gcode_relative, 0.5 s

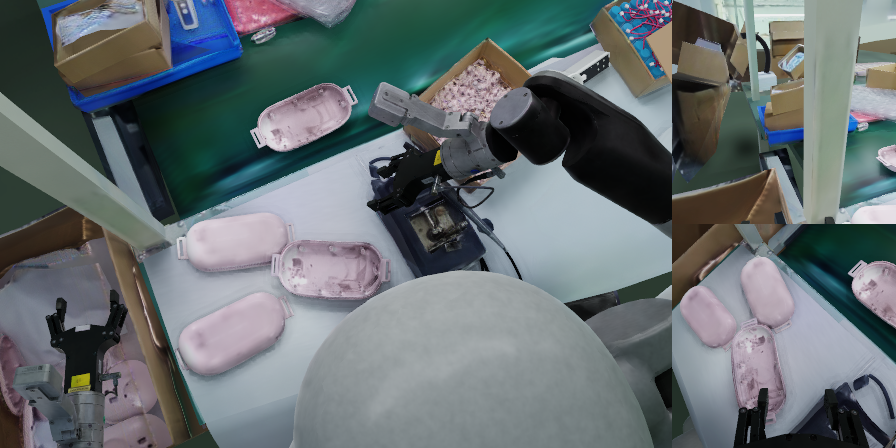R 341 -127 181, 21 60 -77, 73 -62 -28, 54. L 361 336 158, 92 -26 -28, -27 -96 0, 69. Camera 123 47 1084, 21 -9 -97, -41 -91 0

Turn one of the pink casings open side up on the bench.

T1 G91 G1 X-62.3 Y29.4 Z-52.2 A-21.7 B7.2 C8.8 S52.4
